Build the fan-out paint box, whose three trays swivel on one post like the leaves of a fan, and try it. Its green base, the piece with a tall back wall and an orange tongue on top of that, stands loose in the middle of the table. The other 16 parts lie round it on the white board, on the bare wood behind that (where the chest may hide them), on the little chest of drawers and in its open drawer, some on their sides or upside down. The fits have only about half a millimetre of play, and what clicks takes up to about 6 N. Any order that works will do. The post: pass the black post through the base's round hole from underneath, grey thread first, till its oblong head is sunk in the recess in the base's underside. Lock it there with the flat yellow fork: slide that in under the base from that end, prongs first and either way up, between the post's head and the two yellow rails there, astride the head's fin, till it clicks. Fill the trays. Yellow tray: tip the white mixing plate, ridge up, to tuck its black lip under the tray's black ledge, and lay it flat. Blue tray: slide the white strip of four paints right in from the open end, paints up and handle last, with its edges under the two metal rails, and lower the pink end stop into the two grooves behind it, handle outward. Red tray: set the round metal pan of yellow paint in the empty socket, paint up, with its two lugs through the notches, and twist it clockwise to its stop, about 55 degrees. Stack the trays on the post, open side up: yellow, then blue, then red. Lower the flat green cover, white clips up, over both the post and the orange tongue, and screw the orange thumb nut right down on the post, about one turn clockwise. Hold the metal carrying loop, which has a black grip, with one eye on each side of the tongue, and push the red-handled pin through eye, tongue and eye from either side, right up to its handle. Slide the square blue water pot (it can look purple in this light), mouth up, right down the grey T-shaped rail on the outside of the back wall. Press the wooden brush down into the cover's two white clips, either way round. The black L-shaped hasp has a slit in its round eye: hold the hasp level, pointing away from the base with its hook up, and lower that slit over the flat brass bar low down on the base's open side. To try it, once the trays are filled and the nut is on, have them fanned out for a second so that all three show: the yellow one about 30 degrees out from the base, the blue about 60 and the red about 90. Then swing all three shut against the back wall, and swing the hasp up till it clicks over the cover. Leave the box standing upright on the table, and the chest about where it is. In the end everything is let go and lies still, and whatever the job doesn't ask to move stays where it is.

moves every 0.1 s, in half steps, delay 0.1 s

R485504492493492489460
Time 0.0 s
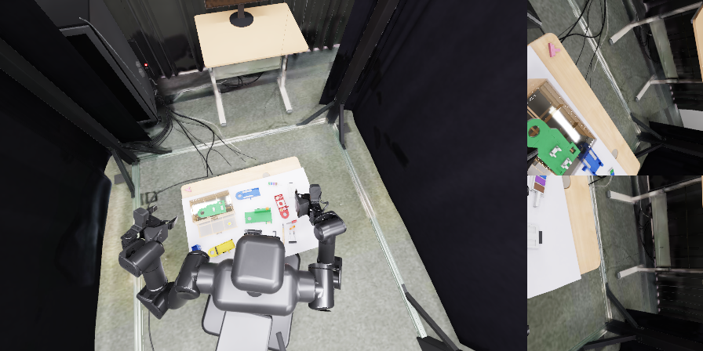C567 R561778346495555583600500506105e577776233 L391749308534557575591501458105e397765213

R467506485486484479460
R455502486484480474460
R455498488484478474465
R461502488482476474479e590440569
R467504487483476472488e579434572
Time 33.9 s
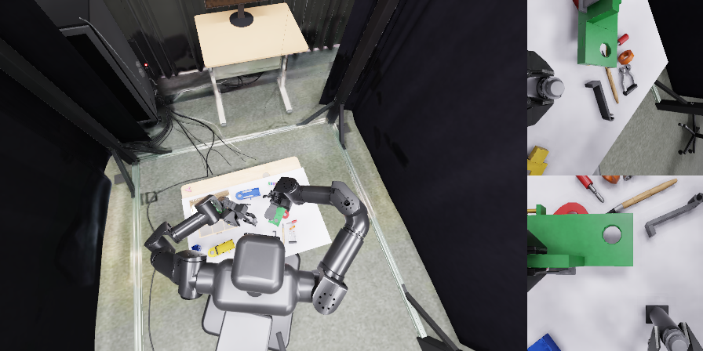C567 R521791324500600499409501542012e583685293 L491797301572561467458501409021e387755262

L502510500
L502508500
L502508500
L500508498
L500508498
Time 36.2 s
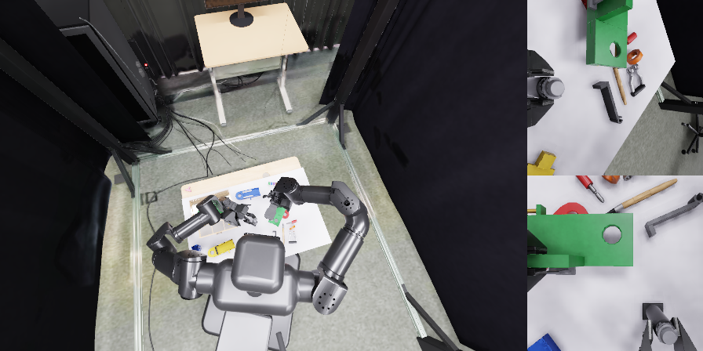C567 R521791324500600499409501542012e583685293 L491802301571562467458500409033e389757263

L500500500500500500505
hold
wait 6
L492492503
L483484506
L479480512
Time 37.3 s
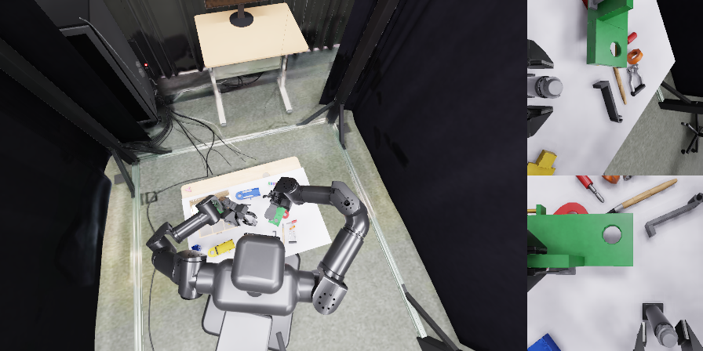C567 R521791324500600499409501542012e583685293 L490801301571562467458500409038e388756263

L483482510
L485480509
L485476509
L483474510
L483474508
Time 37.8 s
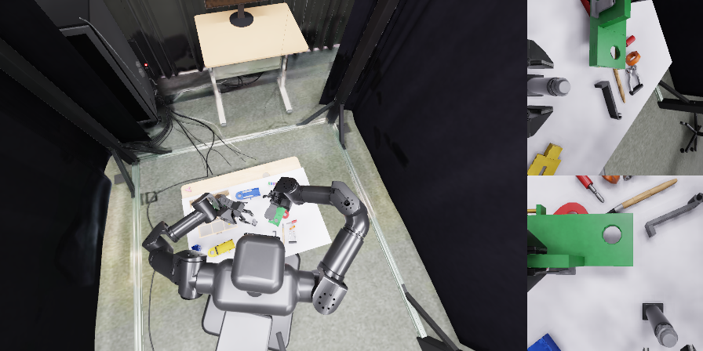C567 R521791324500600499409501542012e583685293 L486796303571562467457500410038e385753263

L483472508
L485472509
L487480509
L483486508504500504500
L477488512505500509500
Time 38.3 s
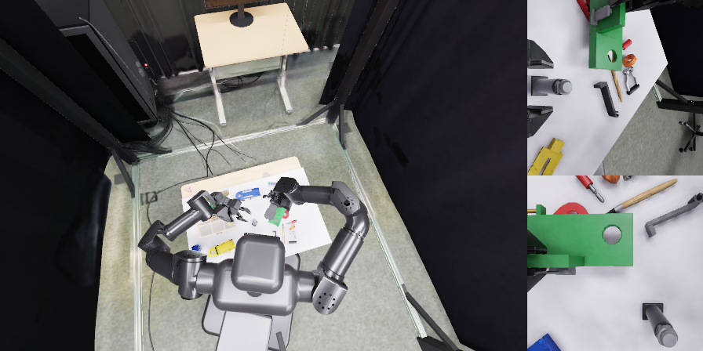C567 R521791324500600499409501542012e583685293 L482791305570563467457500410038e383750263

L475486514505500511500
L475486514505500511500
L473488513505500511500
L473488513505500511500
L481490510505500509500
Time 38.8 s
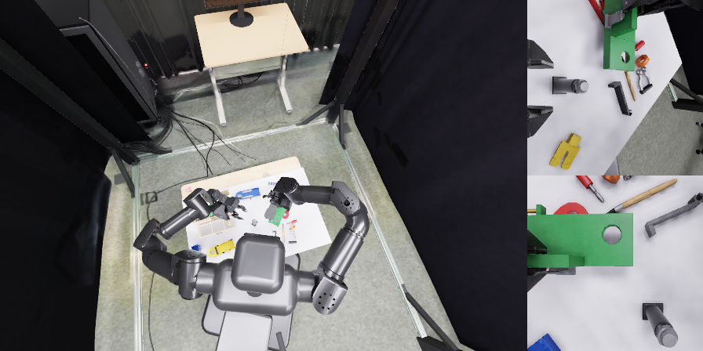C567 R521791324500600499409501542012e583685293 L476788308564570469457500410038e380746264

L483490510505500509500
L477492510505500511500e496494500
L473492513505498511500e494492499
L473490513505498511500
L473492513507500513500
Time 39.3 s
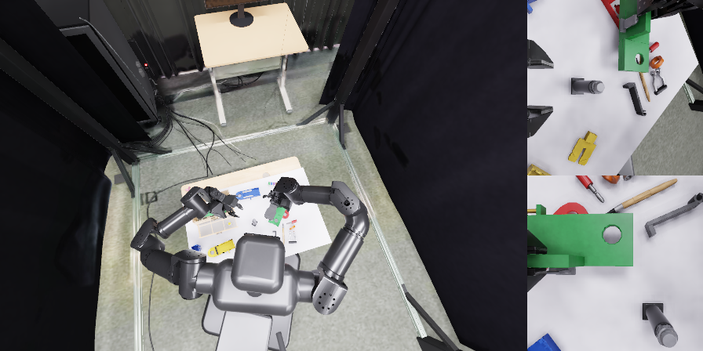C567 R521791324500600499409501542012e583685293 L470786311558577473458500409038e379743265

L475490512507500511500
L475492510505500511500
L473492511505500513500
L473492511505500513500
L473492511505500513500
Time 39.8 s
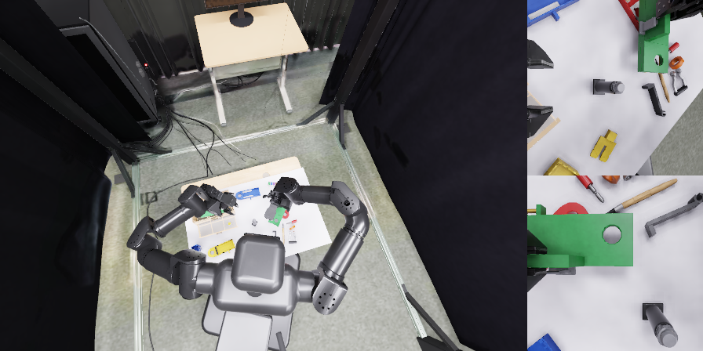C567 R521791324500600499409501542012e583685293 L464784314549584477457500410038e377739266

L473492511505500513500
L477492512505500511500
L475492512505500511500
L473492511505500513500
L473492511507500513500
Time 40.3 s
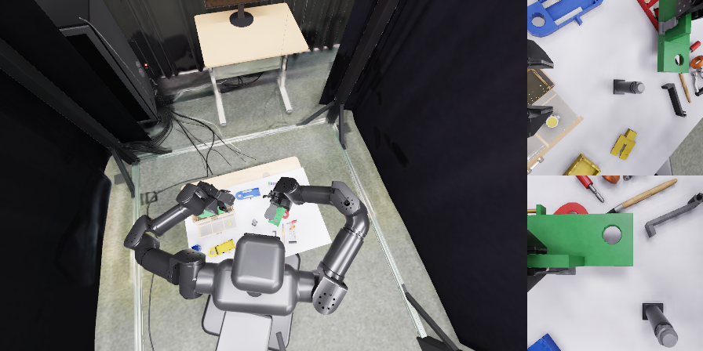C567 R521791324500600499409501542012e583685293 L457782317540590481457500410038e376736267

L475492512507500511500
L473492511505500511500
L475492510505498511500
L475496512505498513500
L473498511505500513500
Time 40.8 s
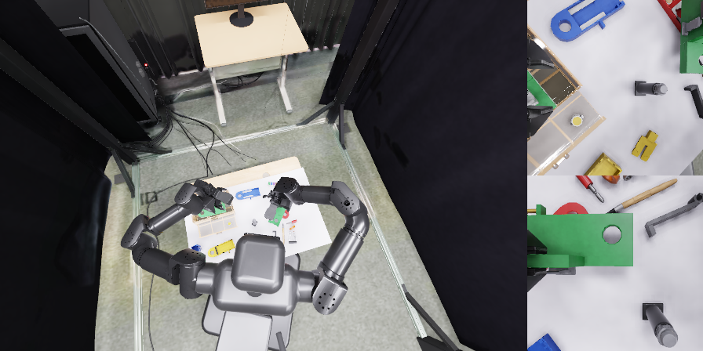C567 R521791324500600499409501542012e583685293 L450781320531594486457501410038e375732267

L473500511505500511500
L473500511505500511500e492478501
L477500510505500511500e494478503
L479500508503500510500
L483500506503500508500
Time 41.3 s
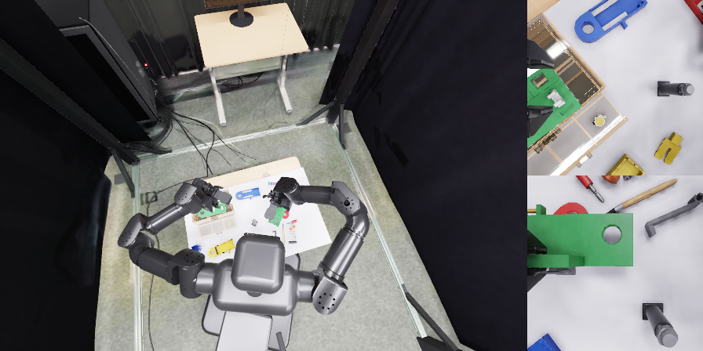C567 R521791324500600499409501542012e583685293 L444781322522597490457500410038e374729267

L483500506503500506500
L483500506501500506500
L485500505501500506500
L487500505503498506500e496484502
L487500505e496482502
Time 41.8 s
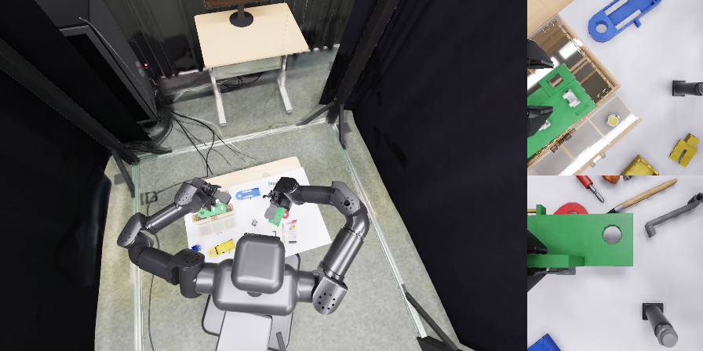C567 R521791324500600499409501542012e583685293 L441781324517598493457501410038e373728268

L487500505502500504500
L490500503
L490500503502500504500
L490500503
L492500503502500504500
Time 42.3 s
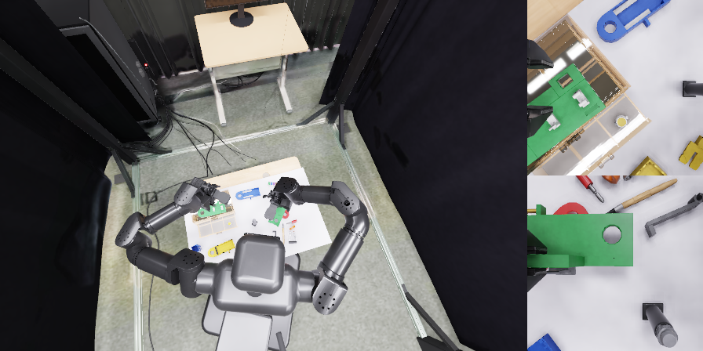C567 R521791324500600499409501542012e583685293 L439781325514599494457501410038e373726268

L492500503
L494500501
L494500501500500502500e498486504
L494500501502500504500e498484504
L494498503
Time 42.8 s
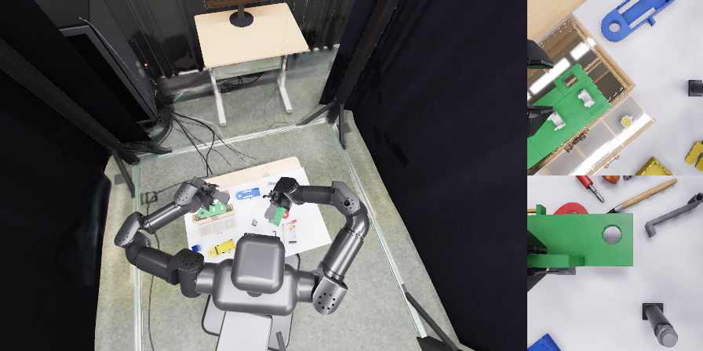C567 R521791324500600499409501542012e583685293 L437781326511599495457500410038e372725268

L496498502
L494500501500498502500
L492500501
L494500503502500502500
L494500503
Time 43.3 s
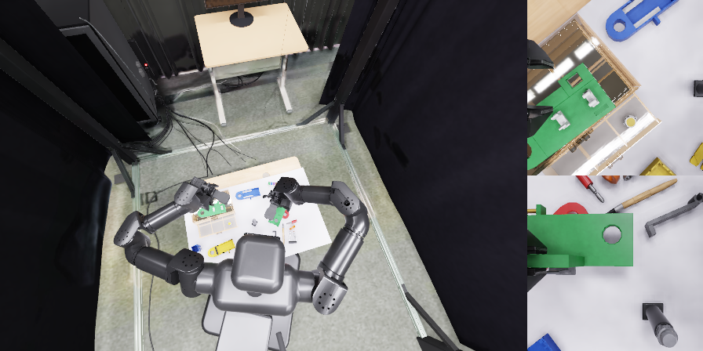C567 R521791324500600499409501542012e583685293 L436781326510599496457500410038e372724268

L494500501502500504500
L494500501
Le498488502
Le498488502
hold
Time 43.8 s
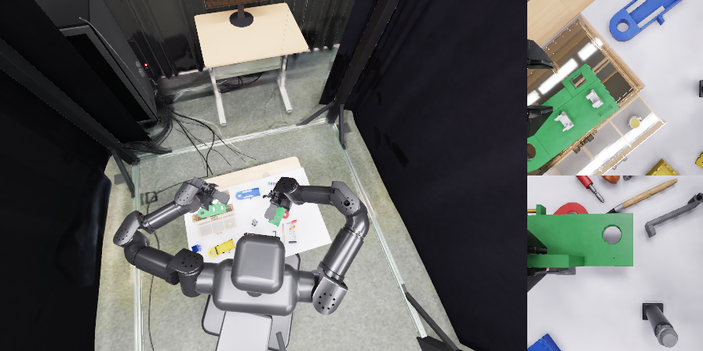C567 R521791324500600499409501542012e583685293 L435782327508600497457500410038e372723268

hold
hold
R494474501
R490448503
R464444515
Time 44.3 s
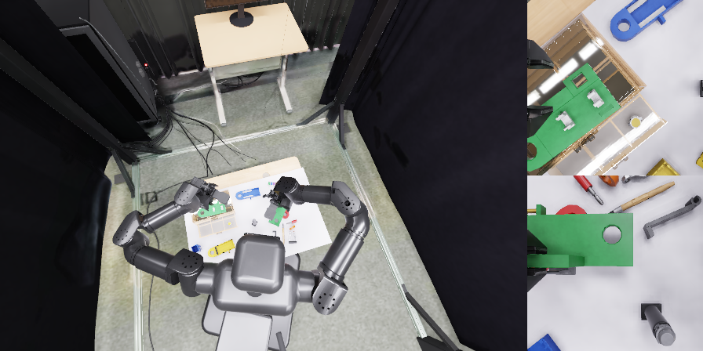C567 R521786324501600498409501542012e581684293 L435782327508600497457500410038e372722268

R444454521
R446468517
R448470519
R448472519
R446474517504500502490e473510513
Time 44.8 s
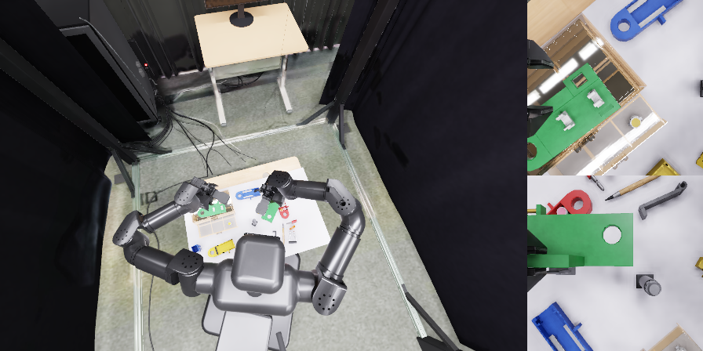C567 R508777329501600499409501542012e575681294 L435782327508600497457500410038e372722268

R469486509e489514509
R473490505
R475490506
R471488507
R477490506
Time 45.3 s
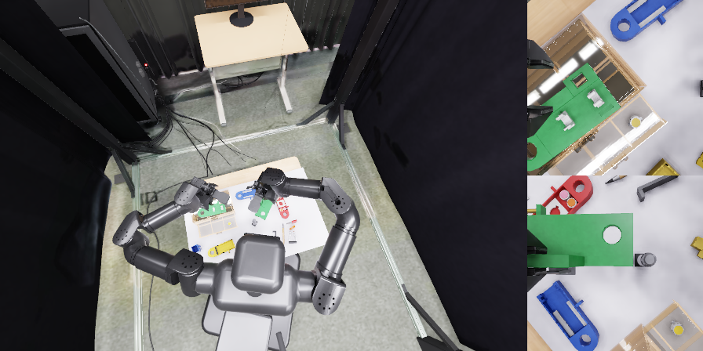C567 R501774331500600501409500542012e571682296 L435782327508600497457500410038e372722268

R482492504e495518508
R486494503e499520506
R484496502
R486494503
R485494505
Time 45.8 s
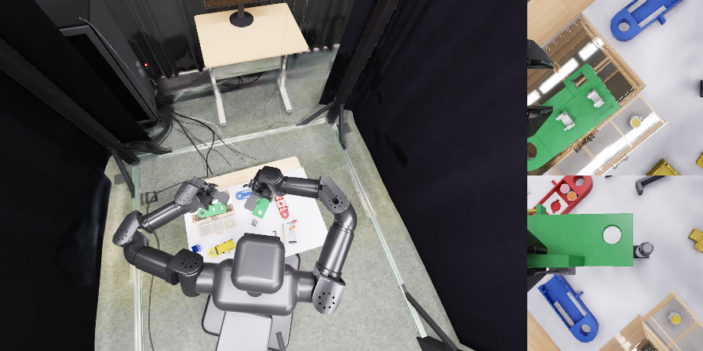C567 R498772332500600501409500542012e569684297 L435782327508600497457500410038e372722268

R490496503
R494498499e502514504
R496500498e504514502
R496502498
hold
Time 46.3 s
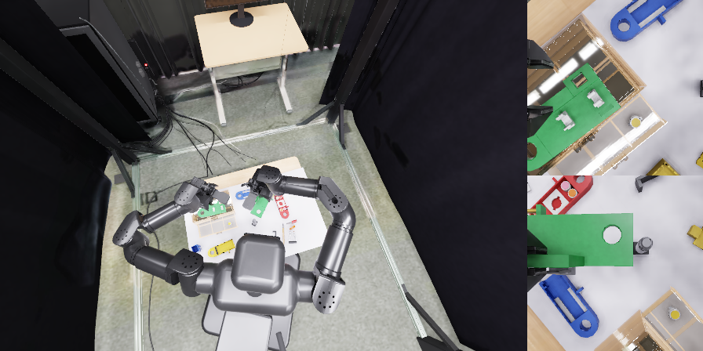C567 R496771332500600501409500542012e568685298 L435782327508600497457500410038e372722268

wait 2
R491504485
R483506470
R476508459
R475504463
R484502476e498514504
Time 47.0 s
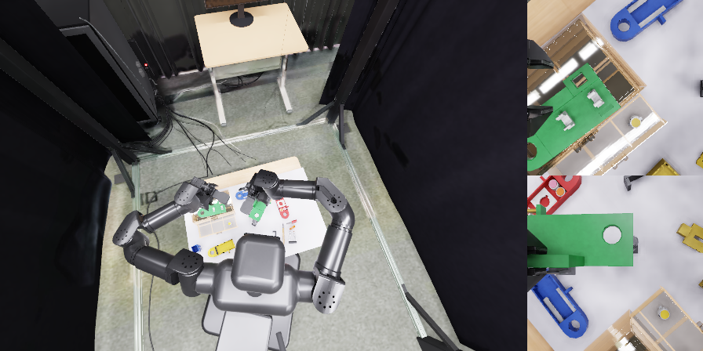C567 R493773326500600500409500542012e568686298 L435782327508600497457500410038e372722268

R488504483e502520504
R488512483
R490512481
R493506489
R496508496
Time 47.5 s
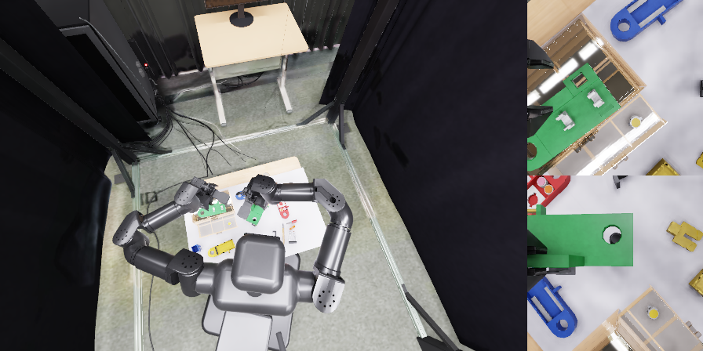C567 R491774322500600500409500542012e567688299 L435782327508600497457500410038e372722268

R496514500e502524504
R498518500e503528506
R498518496
R500510498
R500504500
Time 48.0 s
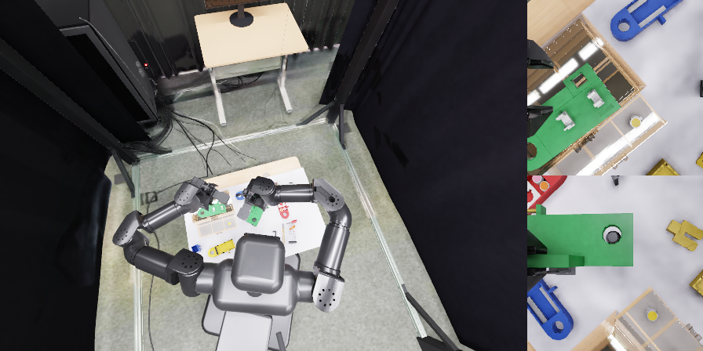C567 R490777322500600500409500542012e567692300 L435782327508600497457500410038e372722268

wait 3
R500510500
R500520500
R500524500
R500524500
R500524500e502528504
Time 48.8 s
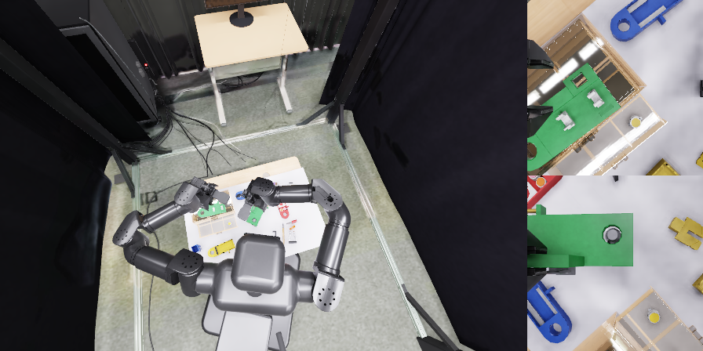C567 R490782323500600501409499542012e567694300 L435782327508600497457500410038e372722268

R500524498e502532504
R498534496
R498544498
R500550496
R502548496
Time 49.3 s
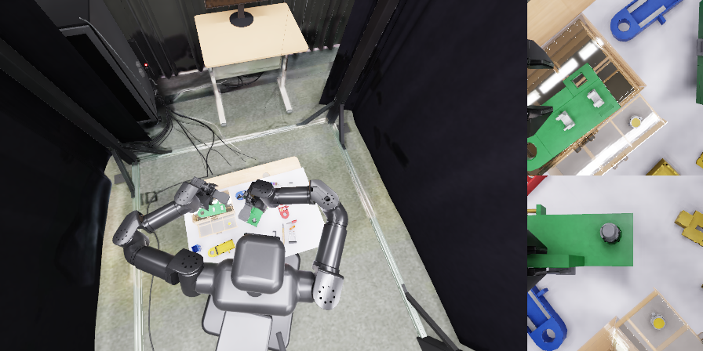C567 R490791323500600501409499542012e566701301 L435782327508600497457500410038e372722268

R500536496e500540500
R500528498e502540500
R496524496
R498520498
R498512498
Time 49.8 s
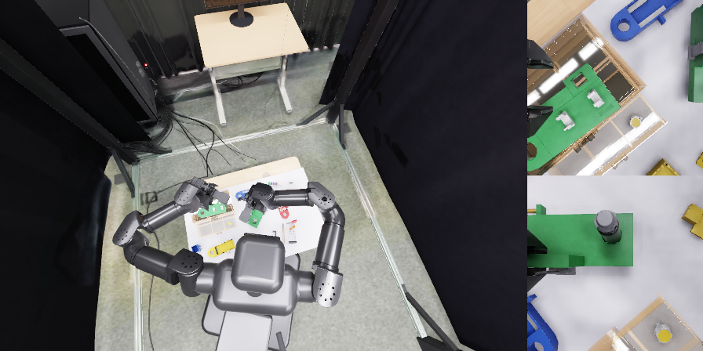C567 R490798323500600501409499542012e566708301 L435782327508600497457500410038e372722268

R500510496
R498512498e502524498
R498512498e502528498
R498512496
R498512498
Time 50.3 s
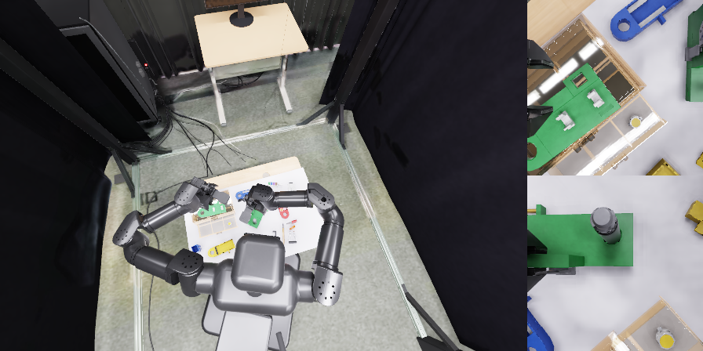C567 R491801323500600501409500542012e566711301 L435782327508600497457500410038e372722268

R498510500
R498506498
R498504498e500512498
R498504498
R500504496
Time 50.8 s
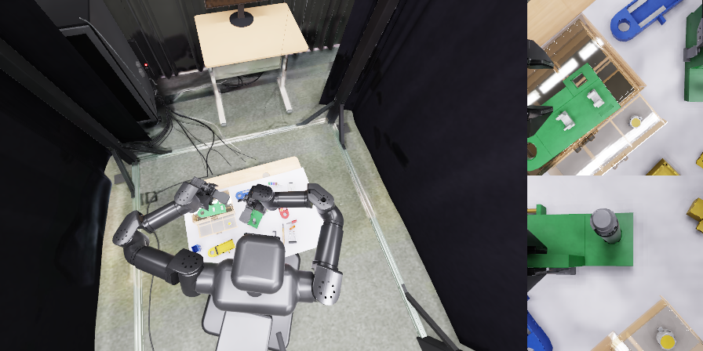C567 R490801323500600501409500542012e566713301 L435782327508600497457500410038e372722268

R500504496
R500504496
R500504496
R500504496
R500504496
R500504496
R500504496
R500504496
R500504496
R500504496498502500519 L500500500500500500506
R500504496498502500519 L500500500500500500506
R500502496500500500516
R500500500500500498505
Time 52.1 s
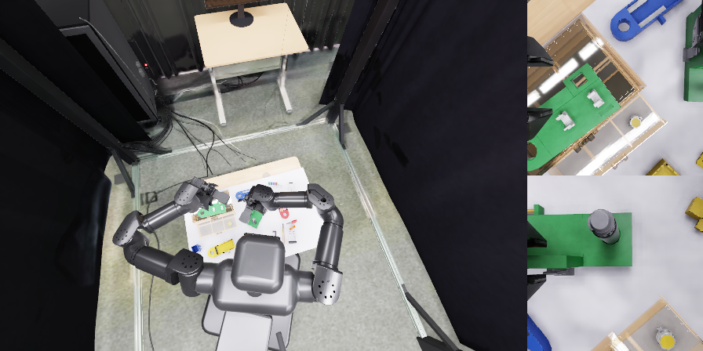C567 R490802323500600500410500543029e566714301 L435782327508600497457500410043e372722268

hold
hold
hold
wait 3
R500488500
R500476500
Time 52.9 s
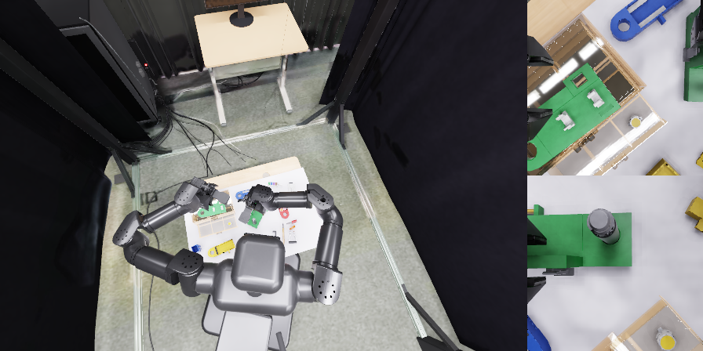C567 R490802322501600500410501543029e566713301 L435782327508600497457500410043e372722268

R498468500
R498474502
R501476506e514502497
R505474509e518504496
R505472509500502504500
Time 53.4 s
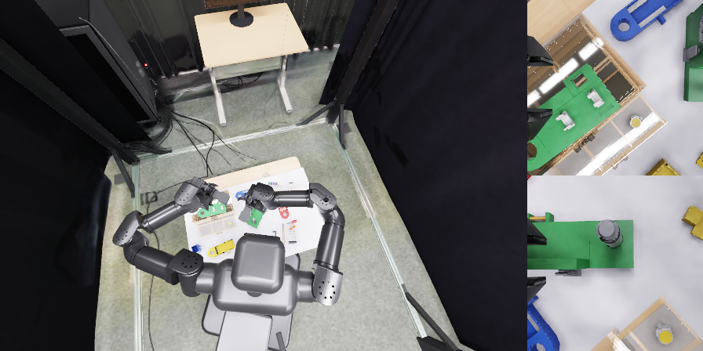C567 R491795324501600500410501543029e568711300 L435782327508600497457500410043e372722268

R505472507
R505472509498502502500
R505470511
R503480510 Le498488502
R509490515500502502500 L507500493500494500500e499490506
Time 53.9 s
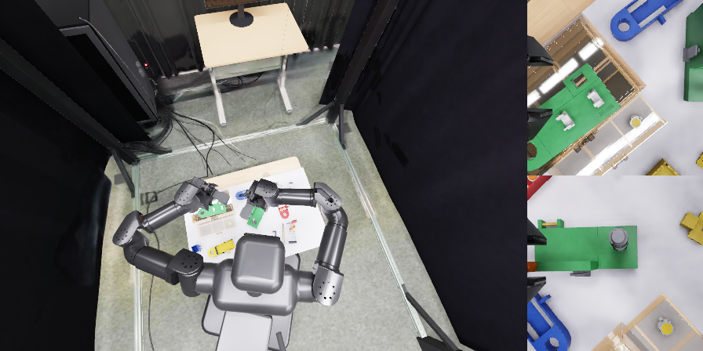C567 R493789325500600499410501544029e571710300 L435782327508600497457500410043e372722269

R514494519500504502500 L514500483498490502500
R520494524500506502500 L520500478498492502500
R518494524498504502500 L522500478500492502500
R518494524498504502500 L520500478500490502500
R518494526500506502500e515510495 L522502478498490502500
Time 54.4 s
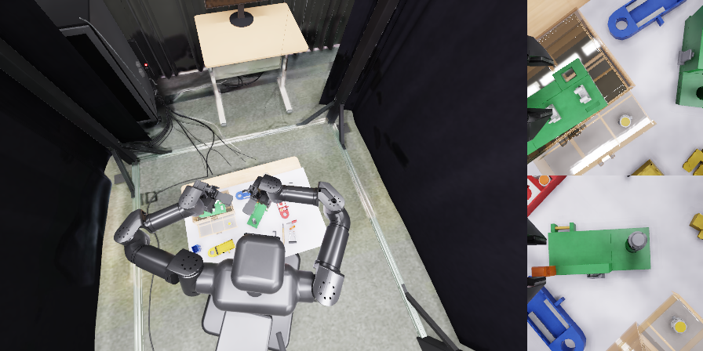C567 R497788330499600498412500547029e573709299 L439781322506600497467499406043e373722271

R516494522e513512495 L518502482498492502500
R514498519498504502500 L518500482500494502500
R516500520498504502500 L518500480500492502500
R520500522498506504500 L522500478498490502500
R520500522498504504500 L522500478498490502500e514492525
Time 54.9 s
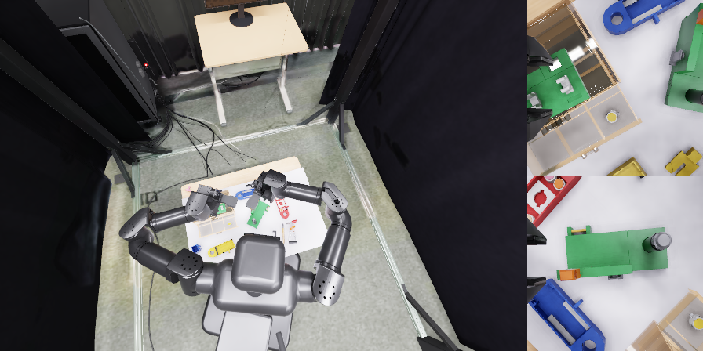C567 R502787336498600497413500550029e576710298 L443781317505600496475497403043e376724274

R518500524498504502500 L522502480500492502500e512488525
R516500524498506502500 L518500480500492502500
R516500520 L516502479498492502500
R516500518498504502500 L518502482500492502500
R518500520496504502500 L520506480500492502500
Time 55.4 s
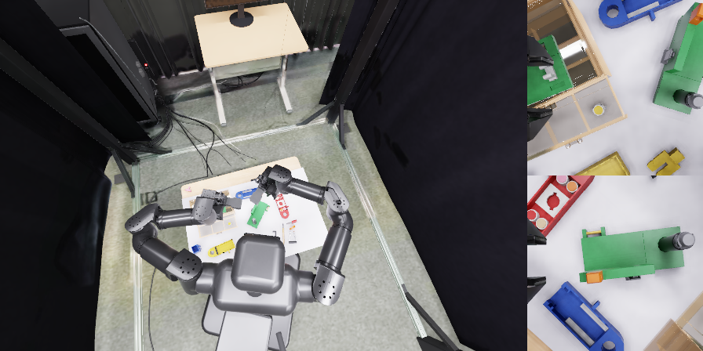C567 R506787341497600495415500553029e577711298 L447782313503600496484497401043e380724280

R520502522498504502500 L520506478498490502500e521490530
R520502524498506502500 L518506478498490502500e523490530
R518500522498506502500 L518504484500494502500
R511500513 L511504487500496502500
R511500513 L510512485496496498500e507538491
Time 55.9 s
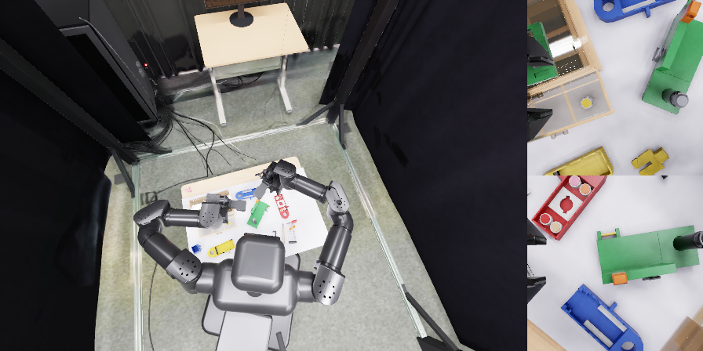C567 R511787346496600494417500556029e577711298 L451782309503600496491496400043e384726285

R507502509 L507510491
R502502504 L504502496
hold
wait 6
L502500496485498505500
L505500490471496509500
